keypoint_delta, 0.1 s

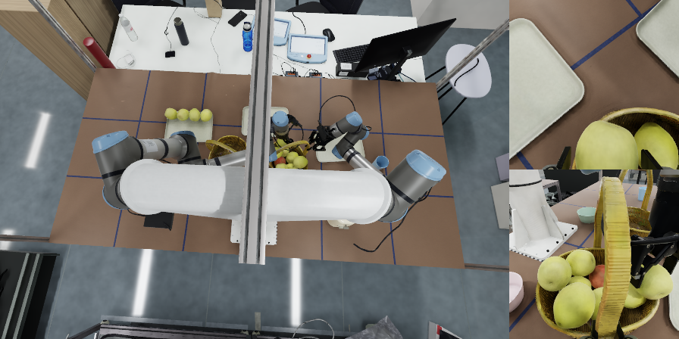R 306 1435 567, -66 71 -25, -35 -1 94, 22. L 168 1480 625, 15 99 1, 72 -10 -68, 87. Camera 1587, 0 96 29, 100 0 0

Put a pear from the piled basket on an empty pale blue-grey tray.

R500500500492500521508500479 L500506500472505527529496473
